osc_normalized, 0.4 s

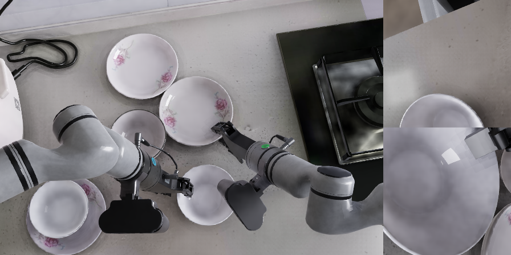R 386 -74 31, 57 32 -76, 66 38 65, 26. L 282 31 61, -9 -33 -94, 25 91 -34, 34. Camera 119 31 938, 31 -5 -95, -16 -99 0

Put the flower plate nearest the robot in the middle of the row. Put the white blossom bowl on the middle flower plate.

[0.058, 0.037, -0.032, 0.007, -0.012, -0.001, 1.00, -0.002, -0.025, -0.070, -0.002, 0.008, -0.007, 1.00]
